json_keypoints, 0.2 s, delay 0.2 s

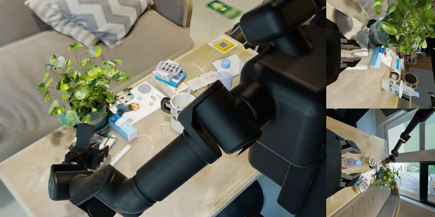R 358 -290 292, 18 85 -50, 98 -20 0, 64. L 476 251 42, 38 -76 -53, -90 -44 -1, 28. Camera -334 710 1164, 51 -47 -71, -68 -73 0
{"right": {"points": [336.8, -392.1, 352.1, 316.6, -281.6, 292.4, 399.2, -298.8, 292.3]}, "left": {"points": [430.8, 342.7, 104.8, 454.8, 240.7, 41.6, 497.8, 261.9, 41.9]}}

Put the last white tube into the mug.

{"right": {"points": [336.9, -392.2, 351.9, 316.4, -281.6, 292.2, 399.5, -298.8, 292.2]}, "left": {"points": [432.9, 337.8, 96.6, 456.4, 236.1, 32.8, 499.4, 256.9, 33.3]}}
